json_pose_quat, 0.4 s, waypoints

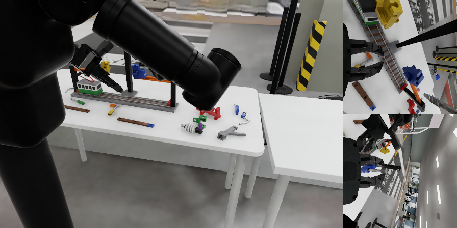R 562 -128 270, 82 56 -12, 57 -80 16, 21. L 546 -19 81, 52 -36 -77, -56 -83 0, 21. Camera -420 -484 559, 84 19 -50, 22 -98 1
{"right": {"position": [0.562, -0.128, 0.270], "rotation": [0.145, -0.696, -0.277, -0.646], "gripper": 0.021}, "left": {"position": [0.546, -0.019, 0.081], "rotation": [0.101, 0.900, -0.277, 0.322], "gripper": 0.021}}

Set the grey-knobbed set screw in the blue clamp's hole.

{"right": {"position": [0.574, -0.129, 0.259], "rotation": [0.150, -0.686, -0.168, -0.692], "gripper": 0.000}, "left": {"position": [0.547, -0.019, 0.081], "rotation": [0.099, 0.899, -0.276, 0.324], "gripper": 0.022}}
